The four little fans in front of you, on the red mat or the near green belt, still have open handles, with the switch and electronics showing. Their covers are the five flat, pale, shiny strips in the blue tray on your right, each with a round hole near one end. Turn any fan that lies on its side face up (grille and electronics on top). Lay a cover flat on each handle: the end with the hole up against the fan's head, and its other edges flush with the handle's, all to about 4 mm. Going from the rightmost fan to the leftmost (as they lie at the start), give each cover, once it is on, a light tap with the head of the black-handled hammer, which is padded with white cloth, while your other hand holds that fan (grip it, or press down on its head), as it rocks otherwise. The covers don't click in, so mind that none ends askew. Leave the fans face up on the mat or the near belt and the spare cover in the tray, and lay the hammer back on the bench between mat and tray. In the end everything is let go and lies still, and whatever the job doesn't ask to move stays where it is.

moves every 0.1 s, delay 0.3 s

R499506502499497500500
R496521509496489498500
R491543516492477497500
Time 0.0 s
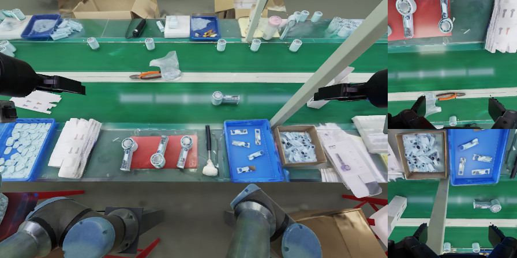C565 R590586315501587549400501500087 L412586321502587548400499506088

R484564522488467495500
R477576521487460495500
R470581518487458495500
R468576511489459496500
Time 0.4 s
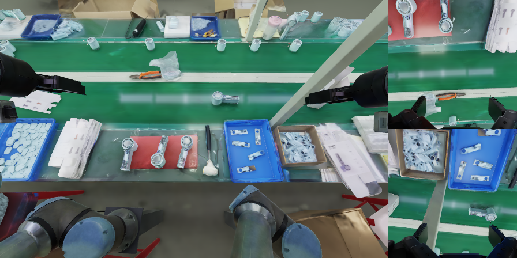C565 R586602321492592539404504471087 L412586321502587548400499506088

R470564506491466497500
R480542501494478499500
R490520500497490500500
R498505500
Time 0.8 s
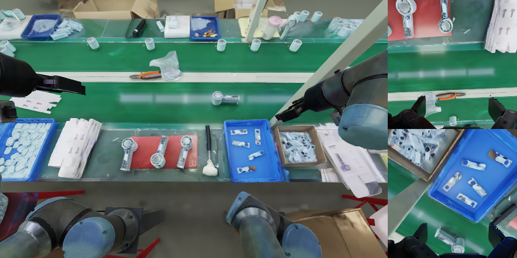C565 R576627324482596520428502430087 L412586321502587548400499506088

hold
hold
hold
hold
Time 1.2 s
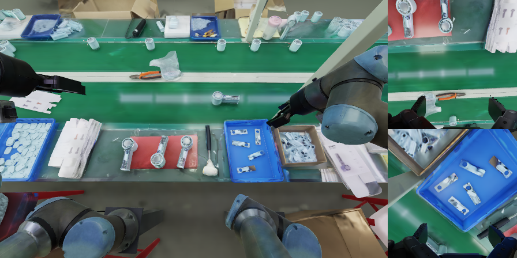C565 R574630324481597518432500426087 L412586321502587548400499506088

R498509504500495498500
R493533513498482494500
R484566523496465489500
R473593527494451485500
R465601521493447484500
R464592512494452486500
R473563504495467491500
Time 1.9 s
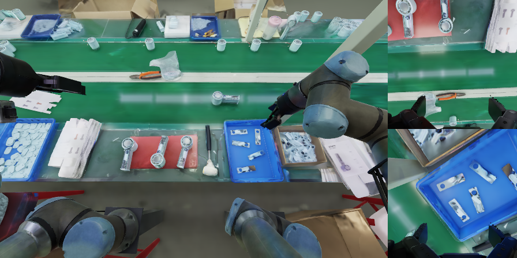C565 R568654332490599507471504404087 L412586321502587548400499506088

R487531500498485496500
R496508499499496499500
hold
hold
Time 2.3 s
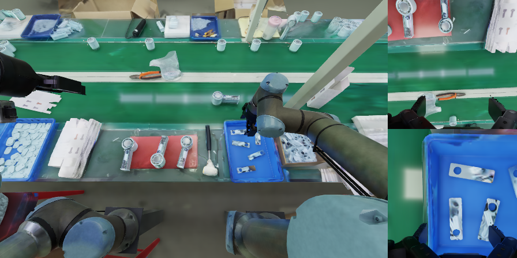C565 R559675334499600499509499400087 L412586321502587548400499506088

hold
hold
R500505501500500500460
R500510502500500500460
R500514501500500500460
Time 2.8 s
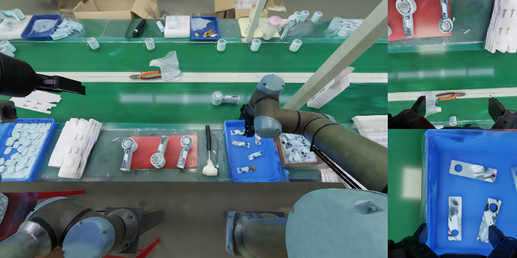C565 R559675334499600499508499400087 L412586321502587548400499506088

R499513500500500500472
R499509499500500500487
R499508500
R499508499
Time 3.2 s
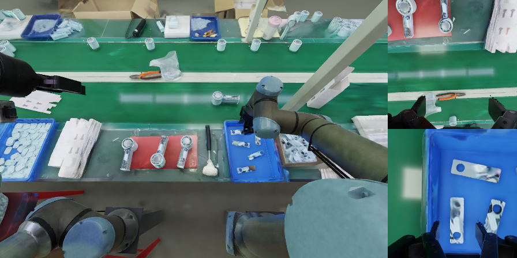C565 R559678335499600500508500400044 L412586321502587548400499506088

R499510499
R499509499
R499509499
R499508499
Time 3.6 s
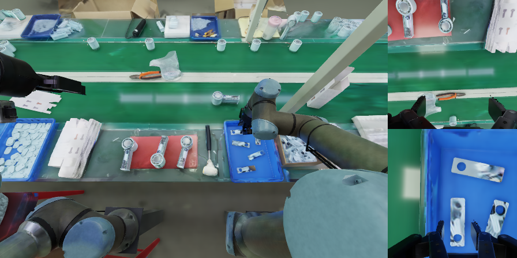C565 R559681335499600500508500400042 L412586321502587548400499506088

R499507499
R500506499
R500506499
R500506499
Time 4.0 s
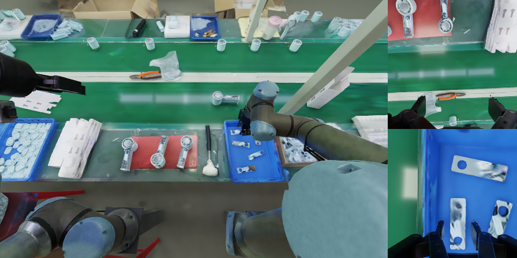C565 R559683335499600500508500400042 L412586321502587548400499506088

R500506499
R500505499
R500504498
R500503499
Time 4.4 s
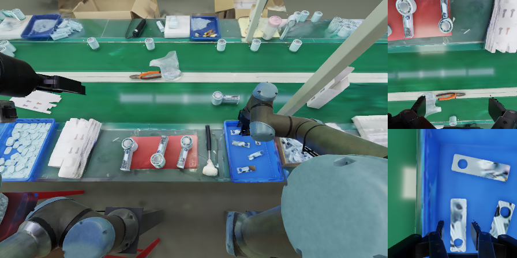C565 R559685335499600500508500400042 L412586321502587548400499506088

R500504499
R500504499
R500504499
R500504498
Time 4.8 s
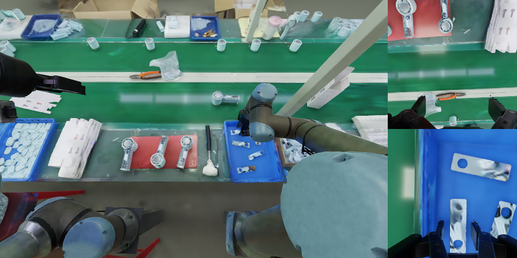C565 R559686335499600500508500400042 L412586321502587548400499506088

R500505499
R500504499
R500504499
R500504499
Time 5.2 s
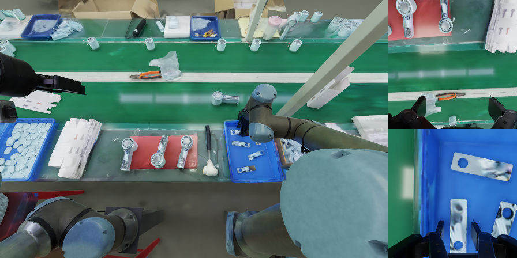C565 R559687335499600500508500400042 L412586321502587548400499506088

R500504499
R500503499
R500502498
R500502498
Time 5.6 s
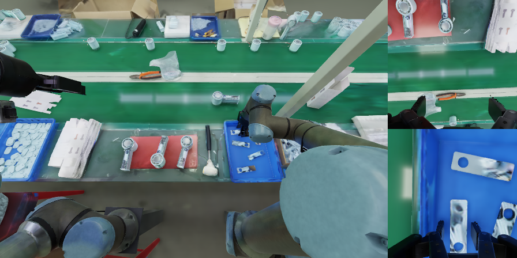C565 R559688335499600500508500400042 L412586321502587548400499506088

R500501499
hold
hold
L485487500
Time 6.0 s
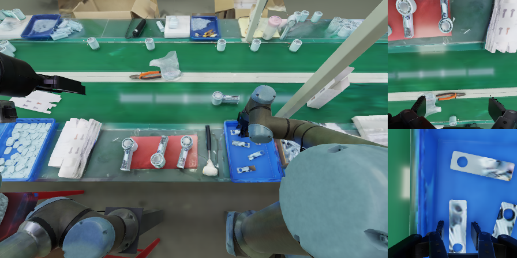C565 R559688335499600500508500400042 L412586321502587548400499506088

L470475501
L458465501
L459466502
L474478501
L488491501
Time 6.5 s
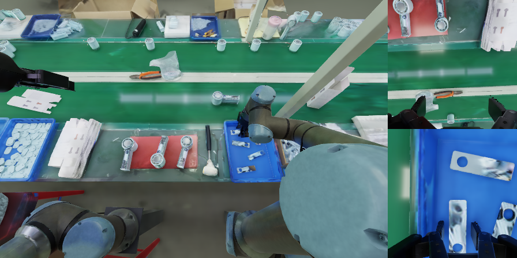C565 R559688335499600500508500400042 L403578321502587549400499506088

hold
hold
hold
hold
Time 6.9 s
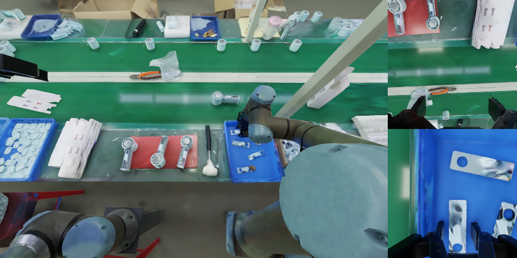C565 R559688335499600500508500400042 L397573321502587549400499506088

R500500500500500500460
R500500500500500500460
R500500500500500500460
R500500500500500500475
R500500500500500500476
R500500500500500500476
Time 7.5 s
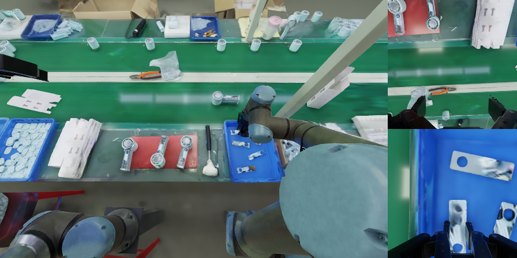C565 R559688335499600500508500400024 L397573321502587549400499506088

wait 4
R500483500
R500466500
R499452503
R498452505
R494454511
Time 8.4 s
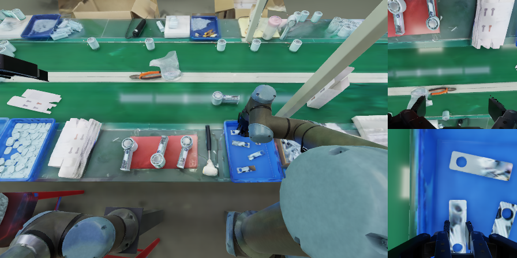C565 R559683334499600499508499400024 L397573321502587549400499506088

R492456516
R493473512
R497487506
R500499499
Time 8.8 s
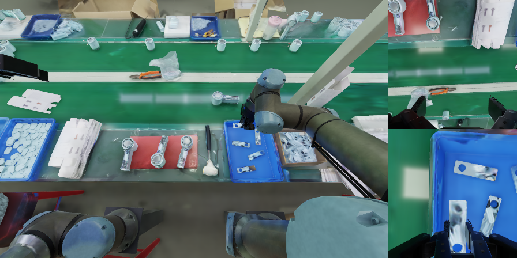C565 R557667338499600499509499400024 L397573321502587549400499506088

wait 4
R494494514500502500490
R481481539500506500490
R474476550500508500490
R481485533500506500490
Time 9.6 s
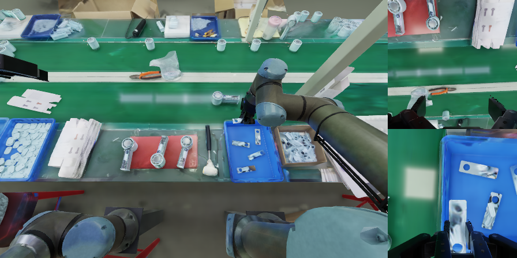C565 R555662342499600500507500400024 L397573321502587549400499506088

R493497510
hold
hold
hold
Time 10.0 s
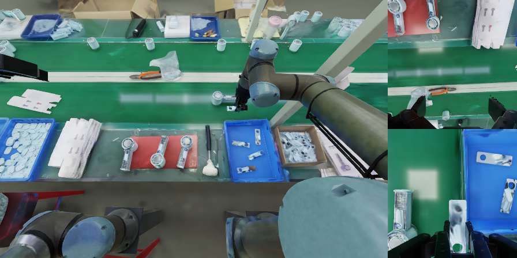C565 R550657352499600500501500400024 L397573321502587549400499506088

R495505511500501500490
R484516536500504500490
R472529558500507500490
R471530554500507500490
R483518528500504500490
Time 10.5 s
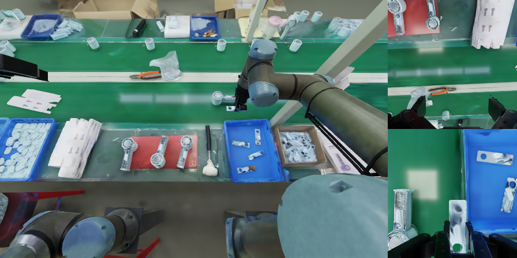C565 R548659356499600500499500400024 L397573321502587549400499506088

R495505508
hold
hold
hold
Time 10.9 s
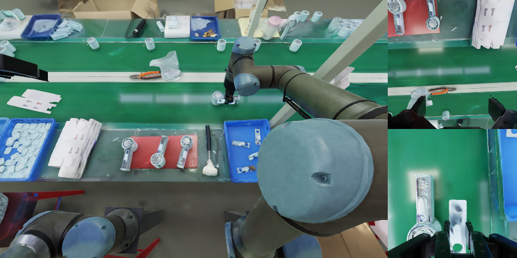C565 R540667369499600500493500400024 L397573321502587549400499506088

R504501505
R507502510
R510504513
R510504512
R510505512
R509505512
R509505512
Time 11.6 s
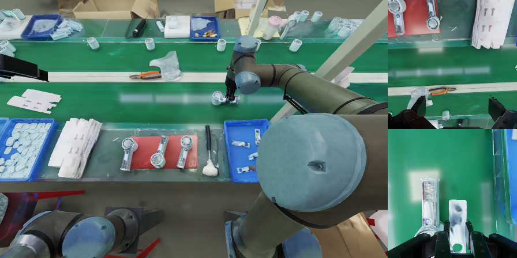C565 R543668373499600500493500400024 L397573321502587549400499506088

R510505512
R510504512
R506504507
R505503507
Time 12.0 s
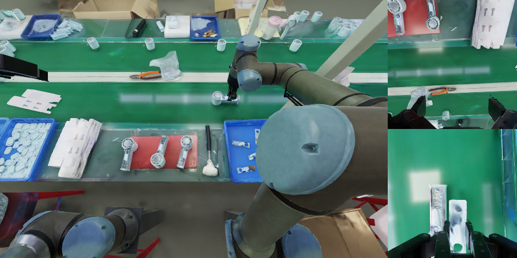C565 R546669377499600500493500400024 L397573321502587549400499506088

R505503507
R507503509
R506503507
R505503506
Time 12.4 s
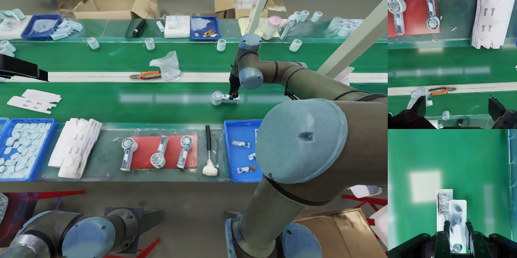C565 R549671381499600500493500400024 L397573321502587549400499506088

R504504505
R503505505
R503505505
R503504505
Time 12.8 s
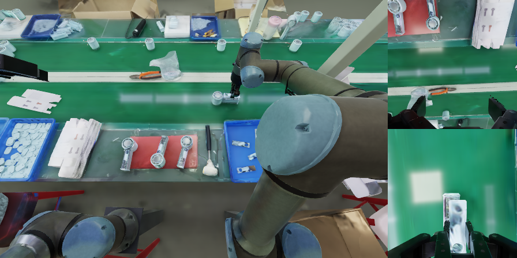C565 R551672382499600500493500400024 L397573321502587549400499506088

R503504504
R502503503
R501504502
R500504501
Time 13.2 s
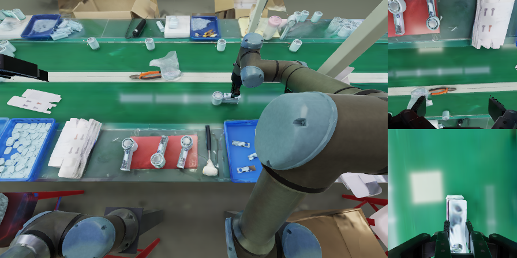C565 R552673384499600500493500400024 L397573321502587549400499506088

R499505501
R499504500
R499504500
R499504499
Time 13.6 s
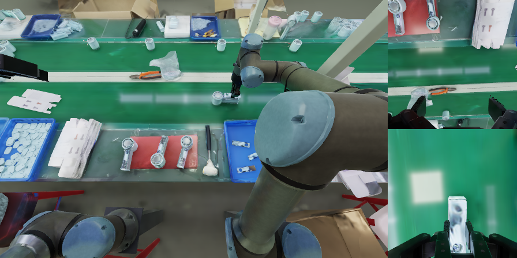C565 R552674385499600500493500400024 L397573321502587549400499506088

R499504499
R499504499
R499504500
R499505499
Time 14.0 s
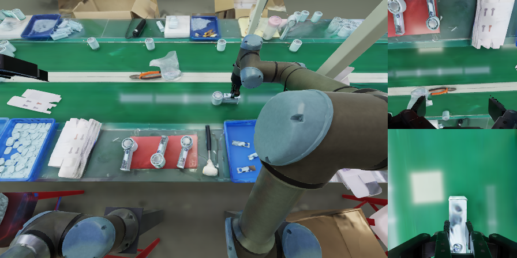C565 R552675385499600500493500400024 L397573321502587549400499506088

R499505499
R499504499
R498504499
R498504499
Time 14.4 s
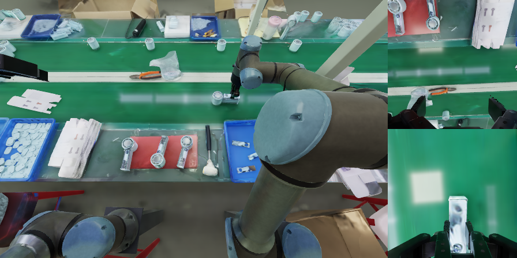C565 R552676385499600500493500400024 L397573321502587549400499506088

R499504499
R500503499
R500503499
R499502499
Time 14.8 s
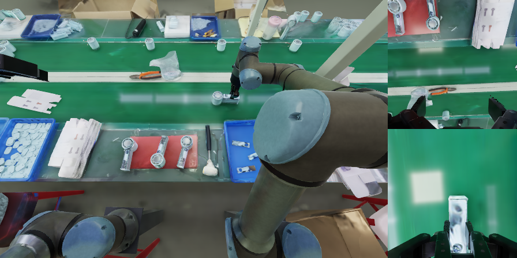C565 R551677385499600500493500400024 L397573321502587549400499506088

R499502499
hold
hold
hold
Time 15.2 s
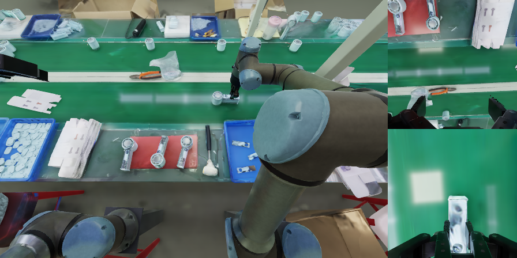C565 R551677385499600500493500400024 L397573321502587549400499506088

hold
R500500500500500500518
R500499500500500500518
R498484495500500500518
R495469489500500500510
R490459480
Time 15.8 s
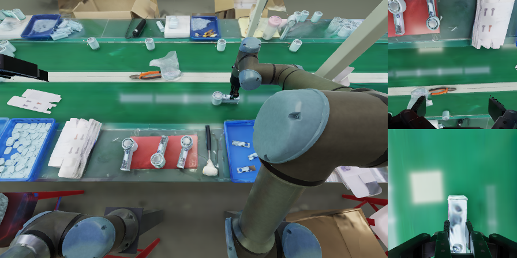C565 R551678384499600500493500400031 L397573321502587549400499506088

R487462474
R490477481
R496489492
hold
